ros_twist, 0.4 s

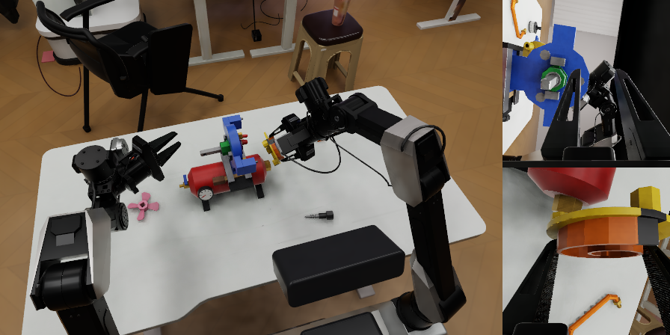R 446 -110 121, 34 54 -77, 82 24 52, 66. L 459 148 218, 54 -84 -2, 13 6 99, 27. Camera -51 109 805, 55 -16 -82, -27 -96 0

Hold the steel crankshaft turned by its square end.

right_twist: {linear: {x: -0.022, y: 0.033, z: 0.058}, angular: {x: 0.54, y: 0.37, z: -0.16}}
right_gripper: {position: 0.024}
left_twist: {linear: {x: -0.040, y: -0.002, z: -0.062}, angular: {x: 0.01, y: -0.22, z: -0.61}}
left_gripper: {position: 0.027}
